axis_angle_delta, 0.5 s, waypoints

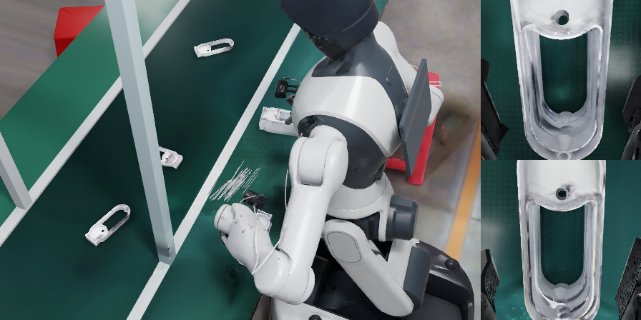R 244 -317 82, 55 11 -83, 20 -98 0, 89. L 178 215 74, -3 -44 -90, -100 8 -1, 88. Camera -171 1147 1670, 24 -58 -78, -92 -38 0

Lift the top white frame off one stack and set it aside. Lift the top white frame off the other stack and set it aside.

right position: -0.6 0.0 -1.7; rotation: 0.44 0.87 0.21 0.3; gripper: 4.8
left position: 0.0 0.2 -0.9; rotation: 0.22 0.97 0.07 0.5; gripper: 4.7
